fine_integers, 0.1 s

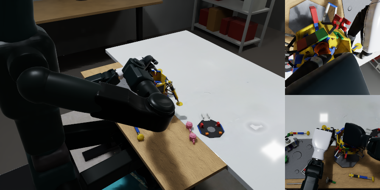R 476 -35 186, 51 21 -84, 29 87 39, 3, tips -32 70 211, -23 93 205, -28 67 143, -46 80 131, -69 90 130. L 542 23 165, 82 -50 -29, 40 14 90, 11, tips 9 78 217, 3 111 213, 16 74 153, 34 84 140, 58 94 142. Camera -34 -789 747, 42 69 -58, 85 -52 -1
47621,-3483,18640,5358,25684,4385,343,-3199,6991,21131,-2294,9285,20455,-2794,6679,14324,-4578,7993,13078,-6918,8965,12999,54213,2332,16488,14680,11907,4730,1089,879,7843,21670,259,11101,21266,1566,7352,15290,3416,8419,14047,5816,9419,14215

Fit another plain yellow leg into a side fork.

47412,-3717,17840,5376,25842,4196,40,-3188,6933,21149,-2292,9303,20463,-2789,6683,14315,-4578,7993,13078,-6918,8965,12999,54012,2120,16397,14093,12913,3145,0,878,7837,21672,259,11097,21265,1566,7352,15289,3416,8419,14047,5816,9419,14215
